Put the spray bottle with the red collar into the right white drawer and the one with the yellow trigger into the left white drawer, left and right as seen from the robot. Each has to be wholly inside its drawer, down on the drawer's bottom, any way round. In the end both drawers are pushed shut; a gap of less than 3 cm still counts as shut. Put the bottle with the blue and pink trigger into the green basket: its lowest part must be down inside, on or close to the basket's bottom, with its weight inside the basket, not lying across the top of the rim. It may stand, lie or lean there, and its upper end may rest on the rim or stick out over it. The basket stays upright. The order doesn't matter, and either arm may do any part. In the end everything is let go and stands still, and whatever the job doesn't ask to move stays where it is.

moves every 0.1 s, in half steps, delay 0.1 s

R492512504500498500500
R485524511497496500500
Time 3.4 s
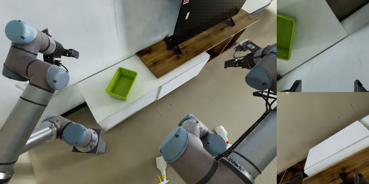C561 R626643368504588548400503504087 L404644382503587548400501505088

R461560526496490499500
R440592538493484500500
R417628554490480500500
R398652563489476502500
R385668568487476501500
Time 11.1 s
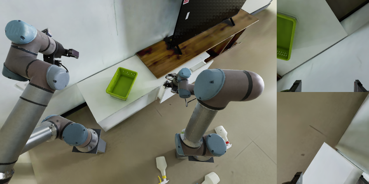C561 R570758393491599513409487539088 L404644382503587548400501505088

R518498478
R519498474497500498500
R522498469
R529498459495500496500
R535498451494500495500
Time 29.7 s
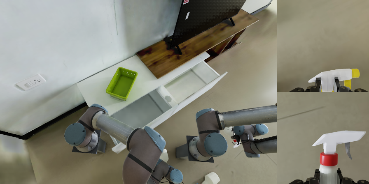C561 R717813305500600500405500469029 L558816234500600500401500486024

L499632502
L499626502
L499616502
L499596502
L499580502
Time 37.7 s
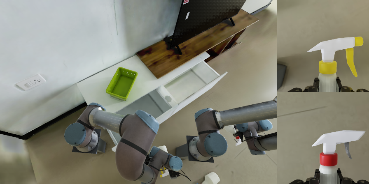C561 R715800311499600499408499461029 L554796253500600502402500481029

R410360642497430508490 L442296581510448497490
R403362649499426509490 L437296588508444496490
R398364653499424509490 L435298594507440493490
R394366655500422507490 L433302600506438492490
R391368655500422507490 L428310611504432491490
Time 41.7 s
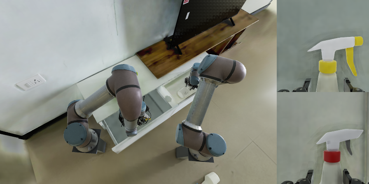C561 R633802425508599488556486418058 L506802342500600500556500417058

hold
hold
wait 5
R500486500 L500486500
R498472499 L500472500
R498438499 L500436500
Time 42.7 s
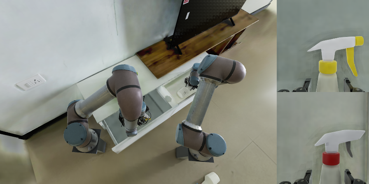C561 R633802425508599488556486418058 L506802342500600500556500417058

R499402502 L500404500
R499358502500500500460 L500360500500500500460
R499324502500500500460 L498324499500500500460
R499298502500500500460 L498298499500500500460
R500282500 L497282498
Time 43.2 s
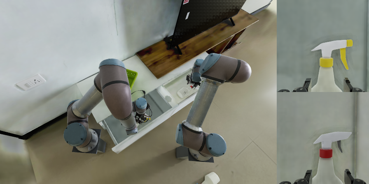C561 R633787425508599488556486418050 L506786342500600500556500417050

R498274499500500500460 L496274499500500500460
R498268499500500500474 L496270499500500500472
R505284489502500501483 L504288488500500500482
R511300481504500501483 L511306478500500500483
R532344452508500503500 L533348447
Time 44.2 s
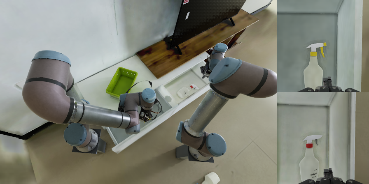C561 R642738412504600493556491418001 L515738329500600500556500417000

R576532384514500508500 L588526367
R555556414511500505500 L570548395
R531580451508500503500 L542576434
R512596477 L522598466
R498586499 L506592492
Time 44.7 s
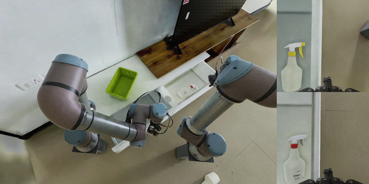C561 R653743396500600499557499418001 L528742311500600500556500417000

R489570512 L491582509
R483546520502500501500 L484556518
R480528525 L481534523502500501500
R477514528503500502500 L479520526503500502500
R479506532505500504500 L477510528
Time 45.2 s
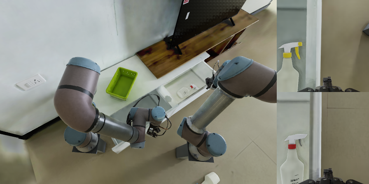C561 R652753397500600500557500418001 L527753311500600500556500417000

R474502540508500506500 L474506536506500505500
R469500547511500508500 L470504542510500507500
R460500560515500511500 L460504555515500511500
R450500573518500513500 L453502565516500512500
R441502588522500514500 L440502583521500515500
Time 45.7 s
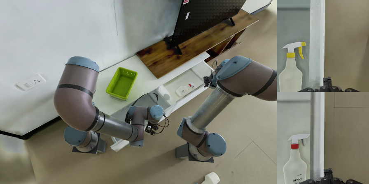C561 R648754403497600504556505418000 L523754317497600504556505417000

R432502601526500516500 L431502596524500518500
R424502613529500518500 L423504607528500520500
R418502621530500519500 L417504615530500519500
R414502623531500522500 L415504621530500519500
R412502626531500522500 L413504625532500521500
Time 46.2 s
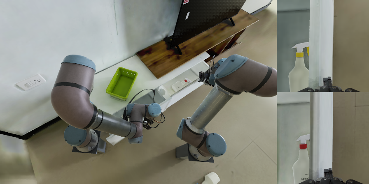C561 R638755417488598517555521419000 L514755331488598517555520419000

R413502625531500522500 L413504625531500522500
R413502625531500522500 L413504625531500522500
R423502610529500518500 L421504610528500520500
R433500597524498515500 L427504598524500518500
R445500576519498511500 L441502578519500514500
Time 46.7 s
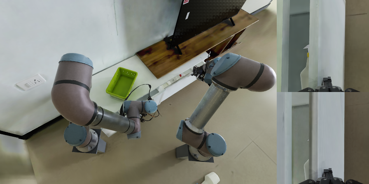C561 R626755435478592532552539424000 L501755349479592532552538424000

R454498563513500509500 L453502562515500511500
R468498544508500506500 L467502543510500507500
R479498529505500504500 L479502526506500505500
R488498516 L487502515
R493498510 L493500507
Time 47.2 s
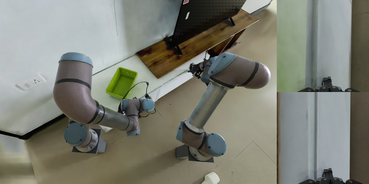C561 R620755444474589538550546427000 L495755358474589539550546427000

R495498506 L495500504
R495498504 L496500502
R496496502
R496496502
R498498503
R499498502
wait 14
R506488492498500499500 L506490492497500498500
R512478484495500496500 L511480485495500496500
R524456463490500493540 L522454466489500492540
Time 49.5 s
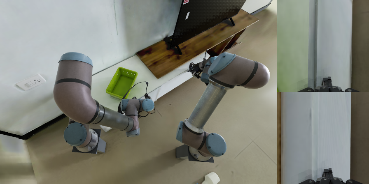C561 R619755445474589538550546427000 L494755359474588539550547427000

R536438442484500491540 L533432450483500490540
R549440407480508493540 L532406417472508485540
R559448380478514496540 L527386394464514482540
R564476346475526504540 L512376366455524477540
R567500321474534509528 L501370348450532474540
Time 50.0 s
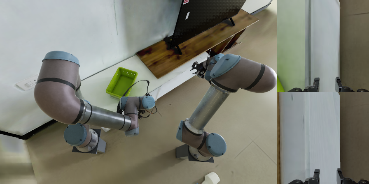C561 R625747435477592532550539423036 L498744350480593529551536421035

R564526305474544516519 L489380347450536474540
R559546294476550520519 L482390350450538474540
R554560290476556522506 L481412378459532478533
R548570289478560524500 L483432404468526482519
R544574291477564525500 L488456437481518489508
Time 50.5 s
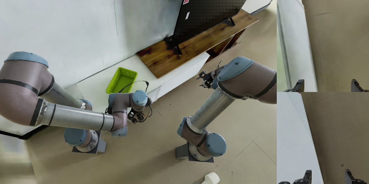C561 R635751407477594525528531409060 L498727328496600507539508408080

R542576291477566525500 L491474461487510493507
R538578289477570525500 L495488479494506498500
R536578289476574527500 L497496490
R534576288474580526500 L498498496
R533576290473582527500 L500500497
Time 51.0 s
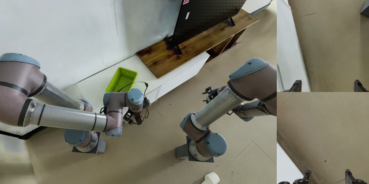C561 R643763372473593523487520403060 L496723322500600500533500406088

R531574289470588528500
R527574288469590529500
R525570287467594528500
R524568285466596530500
R521564286466598530500
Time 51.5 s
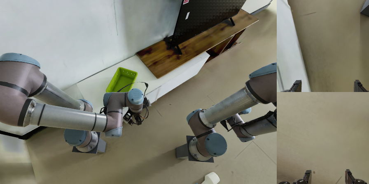C561 R648773344471593522447503415060 L496723322499600500533500406088

R519562285466600530500
R516560285466602530500
R515558284465602529500
R512556285466602527500
R510554283467600525500
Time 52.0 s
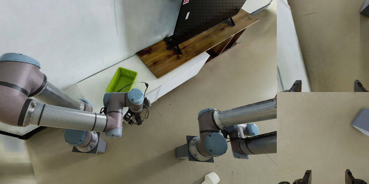C561 R653783311468592521413481455060 L496723322500600500533500406088

R506554283468600524500
R503554283470598521500
R498556284470596518500
R496556283471596513500
R489558283473594510500
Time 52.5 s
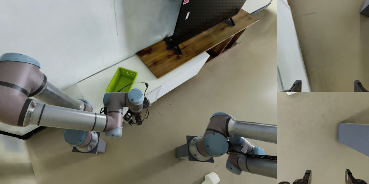C561 R655791278469593522406467508060 L496723322500600500533500406088

R485560285473592507500
R480562284475590504500
R475562285474588501500
R472564285477584498500
R466564286476582495500
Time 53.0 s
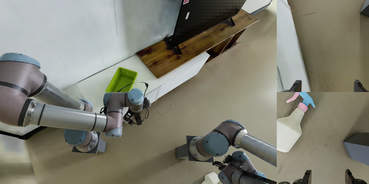C561 R654800245477595522422469554060 L496723322499600500533500406088

R465562298479576492500
R464560309480570490500
R470548350484556491500
R475538384489544492500
R482524426492528494500
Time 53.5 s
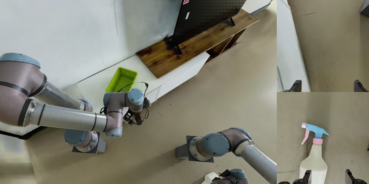C561 R650809216489598517447480583060 L496723322499600500533500406088

R489516457495516496500
R492508480498508499500
R496506492
R497504498
hold
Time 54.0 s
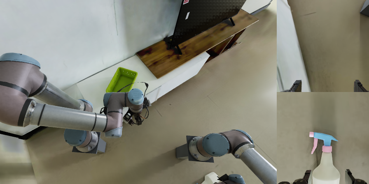C561 R648811209492599515455483588060 L496723322499600500533500406088

R498502503
R498502503
R498500503
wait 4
R498514503
R495530506
R492566511500502500500
R488598516
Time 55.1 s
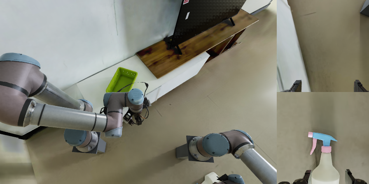C561 R648813209492598516455482588060 L496723322499600500533500406088

R488622521
R486636522
R489634522
R489626522
R492604519
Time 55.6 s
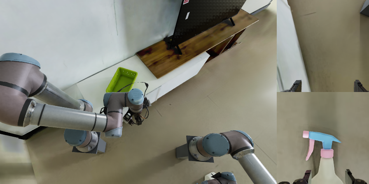C561 R646830212492598516456482588060 L496723322499600500533500406088

R492584514
R496560509
R496540505
R498526503498500499460
R499518502498500499460
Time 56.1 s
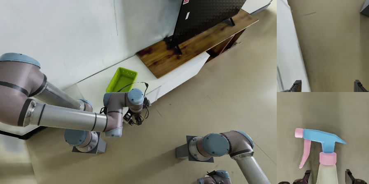C561 R645841214492598516456482588060 L496723322499600500533500406088

R500512500500500500460
R500506500
R501502498500500500460
R502498501500500500471
R501484498500500500472
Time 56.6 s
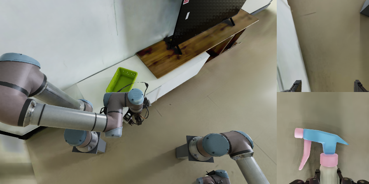C561 R645843214492598516456482588029 L496723322499600500533500406088

R504470495500500500472
R507430490
R510394483
R512360479
R513336475
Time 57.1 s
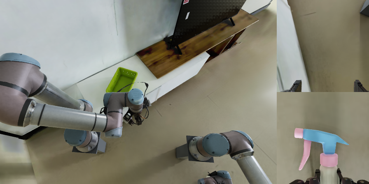C561 R645836213492598516456482588028 L496723322499600500533500406088

R512352479
R510374483
R508414489
R506448495
R504472498
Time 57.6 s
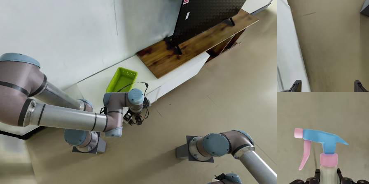C561 R647816210492598516456482588028 L496723322499600500533500406088

R503486500
R503494500
R503496500
hold
hold
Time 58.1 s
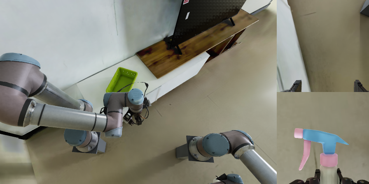C561 R647814209492598516456482588028 L496723322499600500533500406088

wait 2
R501486498
R502470497
R505444504499496502490
R509422511500494503490
R513402551503480510490
R517390589504468515490
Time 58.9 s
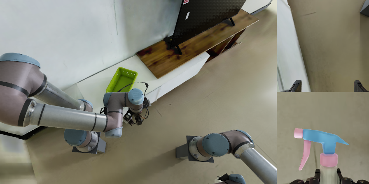C561 R648808210492598516455482588028 L496723322499600500533500406088

R518390633506452522490
R519396666507440525490
R514406690509430526490
R508416705510424524490
R499424714511418523490
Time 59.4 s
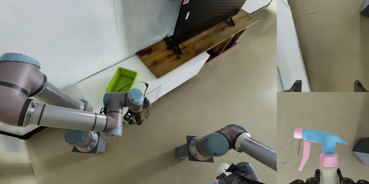C561 R651792230478596515437474573028 L496723322499600500533500406088

R492432716510414520490
R483438719513408517490
R476442719514406515490
R463446720516402512490
R454448718517398510490
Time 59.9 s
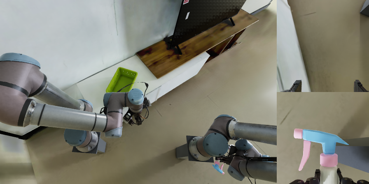C561 R651781262463593507415463537028 L496723322499600500533500406088

R436448713520394507490
R421448709521392505490
R399446699522390504490
R382446688522390504490
R362444674525390503490
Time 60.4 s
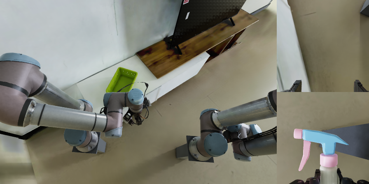C561 R642773295459591495410459483028 L496723322499600500533500406088

R348444664526390504490
R337440651528390505490
R329438643529390504490
R326432636531390505490
R322426628531390505490
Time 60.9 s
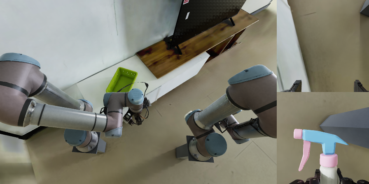C561 R620765320464592485436464432028 L496723322499600500533500406088

R320420624531392505490
R319414619530394507490
R317410615530398507490
R315406611528402505490
R313402607526406504490
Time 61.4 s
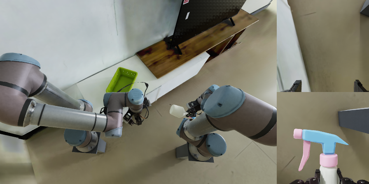C561 R591752340472594481489477403028 L496723322499600500533500406088

R312400604526410504490
R312398601525414503490
R311396598523418502490
R311396596522422501490
R309396594521426498490
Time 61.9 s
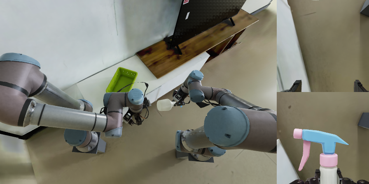C561 R567738355478596482530489405028 L496723322499600500533500406088

R309398592521430498490
R309398592521434495490
R307400590521438495490
R307400590519442494490
R305404589520444492490
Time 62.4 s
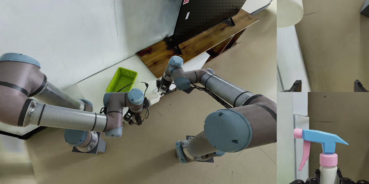C561 R538723369485598486561498421028 L496723322499600500533500406088

R304406588520448492490
R302412587521450491490
R299418587523452489490
R297434588524454488490
R293448590525456486490
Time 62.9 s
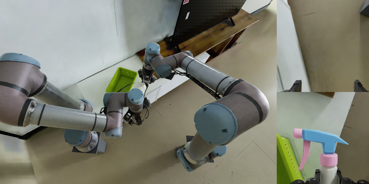C561 R509709382493600494580502441028 L496723322499600500533500406088

R301474586524458483490
R310494583526462481490
R346508567522470484490
R379516551518476486490
R421516534511486491490
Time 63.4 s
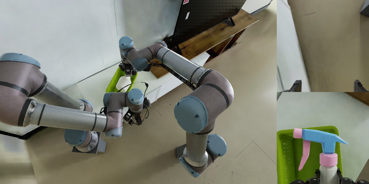C561 R481705395501600505591501459028 L496723322499600500533500406088

R453512521506492495490
R475508511502496497490
R488506506
R494504505
R498504503
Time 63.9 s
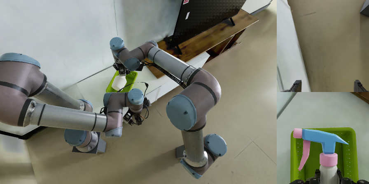C561 R473706398504600509593500463028 L496723322499600500533500406088

R498502503
R498502503
hold
R500502503
R500502503
R500502503
R500502503
R500502503
R500502503
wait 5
R501512498500498500490
R501524496500494500490
R501546496500494500490
R502566494500492500490
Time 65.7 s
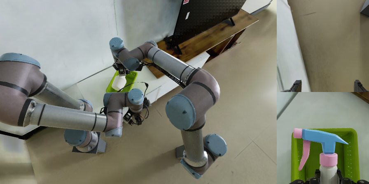C561 R473707398504599509593500464028 L496723322499600500533500406088

R502578494
R501586496
R501590496
R501590496
R501584496
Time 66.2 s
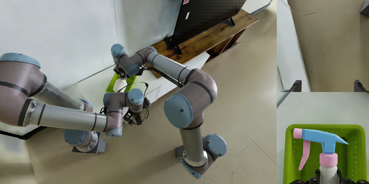C561 R473718398504599510594500467028 L496723322499600500533500406088

R501576496
R501564496
R501552496
R501540496
R500530497
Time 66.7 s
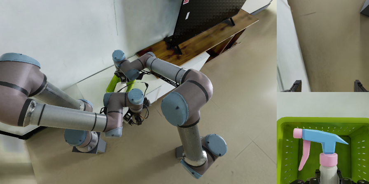C561 R473729398503599510594500467028 L496723322499600500533500406088

R500522497500500500530
R500516497500500500530
R501510496500500500530
R501506496500500500530
R501502496500500500522
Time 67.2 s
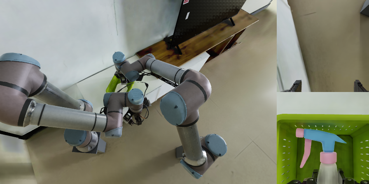C561 R473732398503599510594500467044 L496723322499600500533500406088

R501500496500500500506
R500486497
R500474497
R500438497
R498404499
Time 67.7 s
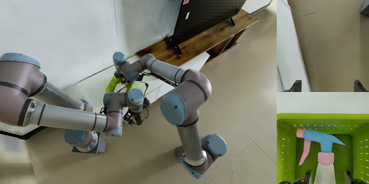C561 R473731398504599510594500467058 L496723322499600500533500406088

R498360496500500500530
R498326496500500500530
R497310493500500500530
R499306492500500500529
R499338492500500500514
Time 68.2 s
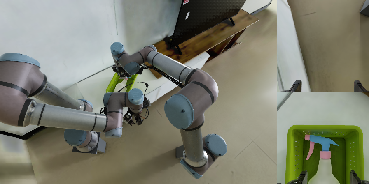C561 R473711398504599509594500467081 L496723322499600500533500406088

R499370492
R499414494
R499446494
R498470496
R500482497
